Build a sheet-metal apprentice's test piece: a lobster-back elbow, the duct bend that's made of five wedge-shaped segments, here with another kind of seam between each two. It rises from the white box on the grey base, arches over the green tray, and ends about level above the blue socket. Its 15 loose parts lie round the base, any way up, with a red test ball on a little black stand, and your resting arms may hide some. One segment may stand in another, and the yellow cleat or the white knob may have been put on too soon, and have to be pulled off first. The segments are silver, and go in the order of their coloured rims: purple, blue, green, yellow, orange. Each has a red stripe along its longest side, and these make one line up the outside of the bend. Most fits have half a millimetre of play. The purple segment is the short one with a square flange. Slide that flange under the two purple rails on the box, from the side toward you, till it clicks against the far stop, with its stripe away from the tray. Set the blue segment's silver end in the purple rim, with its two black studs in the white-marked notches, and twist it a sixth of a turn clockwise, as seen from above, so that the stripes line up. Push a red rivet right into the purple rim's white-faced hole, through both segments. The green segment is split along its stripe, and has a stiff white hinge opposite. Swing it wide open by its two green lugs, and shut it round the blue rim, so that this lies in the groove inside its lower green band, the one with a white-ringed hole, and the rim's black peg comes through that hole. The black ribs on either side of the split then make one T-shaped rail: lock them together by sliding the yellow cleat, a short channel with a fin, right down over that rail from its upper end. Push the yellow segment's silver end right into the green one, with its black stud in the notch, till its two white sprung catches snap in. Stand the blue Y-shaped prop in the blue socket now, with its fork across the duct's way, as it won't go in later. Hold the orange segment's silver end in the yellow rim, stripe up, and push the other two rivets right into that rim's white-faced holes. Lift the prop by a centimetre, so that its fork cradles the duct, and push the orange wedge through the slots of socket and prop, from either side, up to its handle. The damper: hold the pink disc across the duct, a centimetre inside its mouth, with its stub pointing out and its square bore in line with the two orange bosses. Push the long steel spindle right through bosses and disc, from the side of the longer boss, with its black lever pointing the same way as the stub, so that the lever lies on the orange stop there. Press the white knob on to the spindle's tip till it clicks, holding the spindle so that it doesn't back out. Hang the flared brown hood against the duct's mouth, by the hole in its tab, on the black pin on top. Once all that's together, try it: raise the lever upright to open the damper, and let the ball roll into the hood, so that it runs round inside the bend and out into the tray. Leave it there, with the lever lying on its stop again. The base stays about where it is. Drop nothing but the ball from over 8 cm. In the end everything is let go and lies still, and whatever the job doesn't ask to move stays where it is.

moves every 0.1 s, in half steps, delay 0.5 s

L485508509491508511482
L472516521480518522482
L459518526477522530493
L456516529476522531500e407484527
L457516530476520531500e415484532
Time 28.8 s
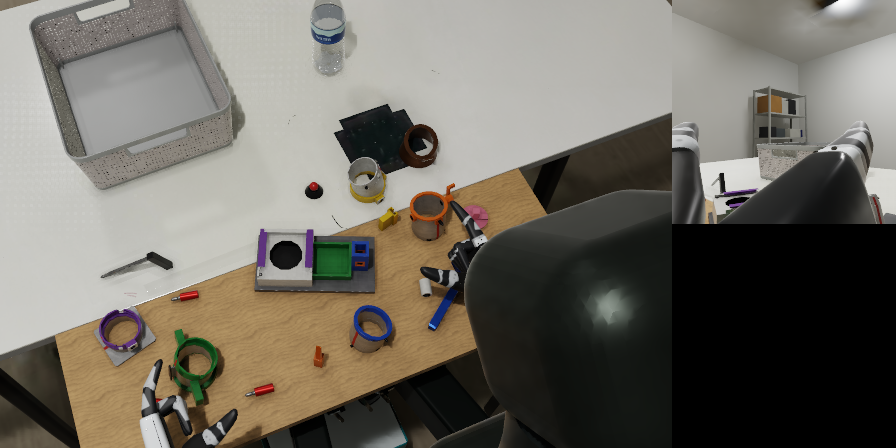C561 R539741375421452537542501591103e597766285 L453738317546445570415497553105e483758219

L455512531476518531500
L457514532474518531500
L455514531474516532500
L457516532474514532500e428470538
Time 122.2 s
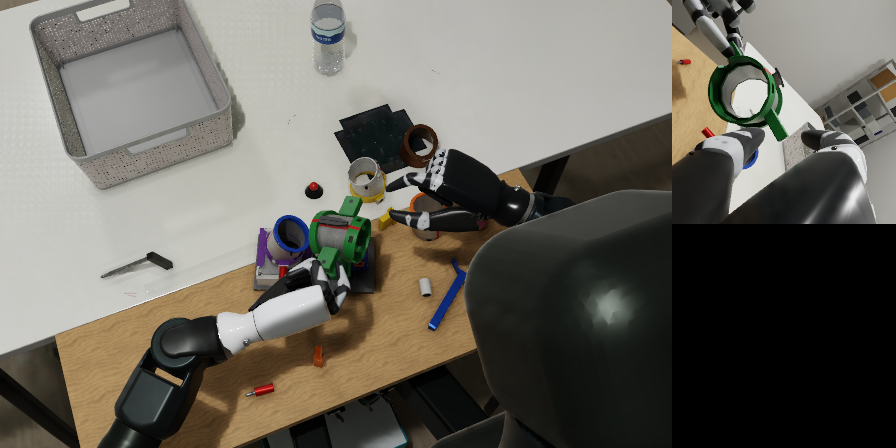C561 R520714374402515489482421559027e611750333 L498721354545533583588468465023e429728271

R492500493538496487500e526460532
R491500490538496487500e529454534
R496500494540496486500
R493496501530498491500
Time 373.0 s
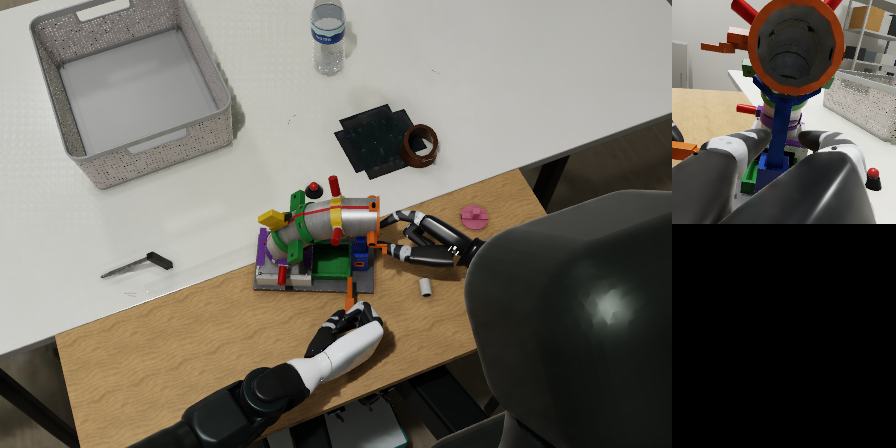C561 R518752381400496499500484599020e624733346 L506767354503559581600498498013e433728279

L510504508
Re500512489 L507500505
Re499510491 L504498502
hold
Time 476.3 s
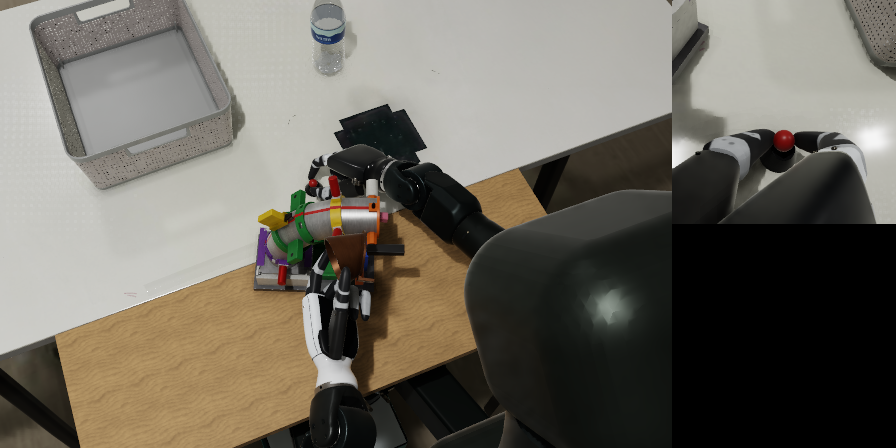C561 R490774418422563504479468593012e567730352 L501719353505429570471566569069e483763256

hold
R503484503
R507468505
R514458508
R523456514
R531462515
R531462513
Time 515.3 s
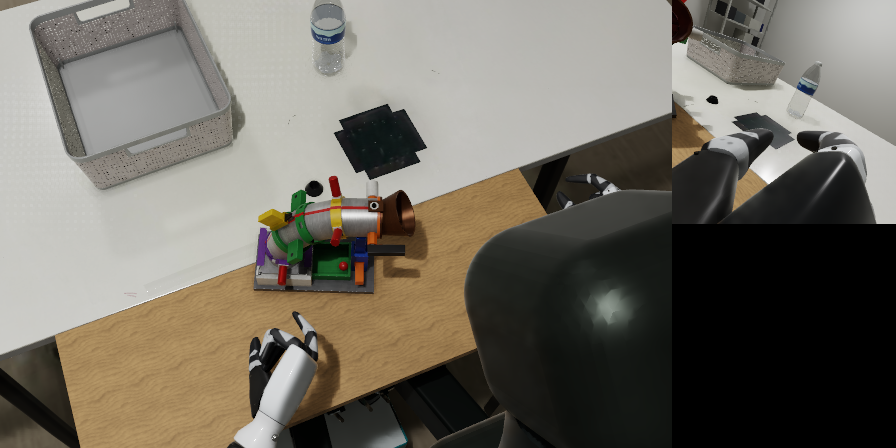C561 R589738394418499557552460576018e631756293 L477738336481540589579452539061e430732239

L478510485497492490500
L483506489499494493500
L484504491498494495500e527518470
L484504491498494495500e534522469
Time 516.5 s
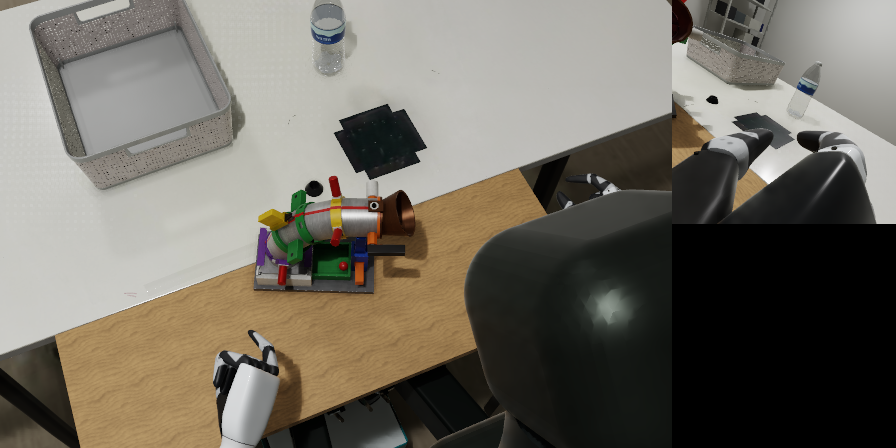C561 R590738394418499557552460576018e631756293 L465740329475545586567444549061e438736222

hold
hold
hold
hold
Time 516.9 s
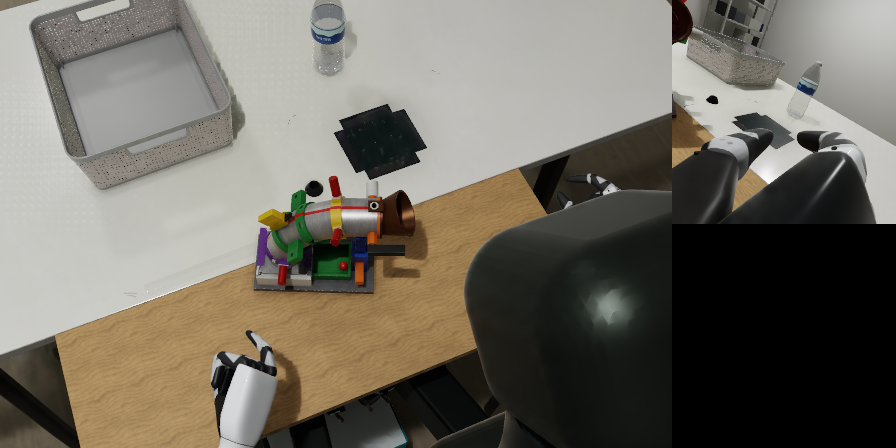C561 R590738394418499557552460576018e631756293 L465740329475545585566444550062e439737221

hold
hold
hold
hold
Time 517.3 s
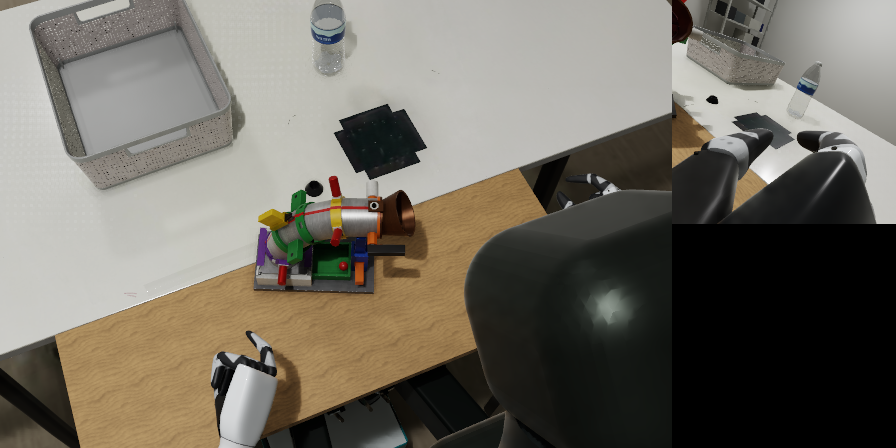C561 R590738394418499557552460576018e631756293 L465740329475546585566444550062e439737221

hold
hold
hold
hold
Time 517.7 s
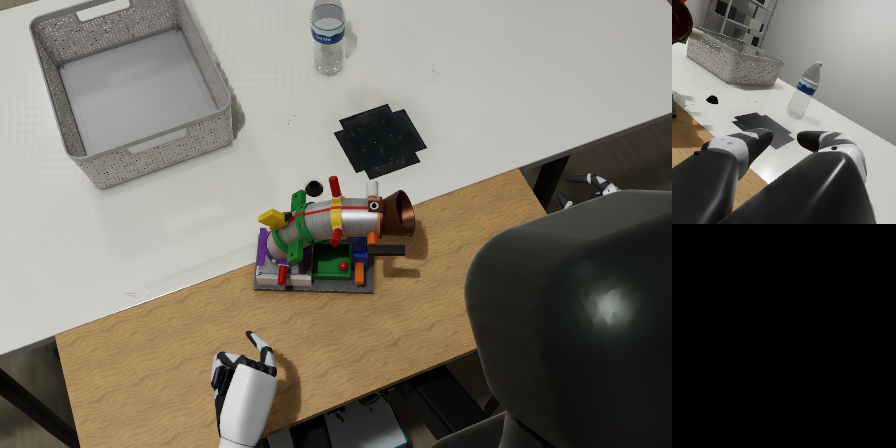C561 R590738394418499557552460576018e631756293 L465740329475546585566444550062e439737221

hold
hold
hold
hold
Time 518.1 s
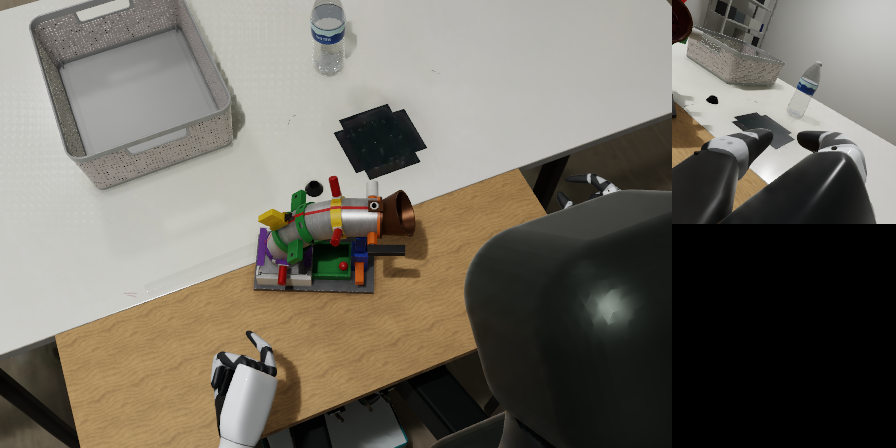C561 R590738394418499557552460576018e631756293 L465740329475546585566444550062e439737221

done
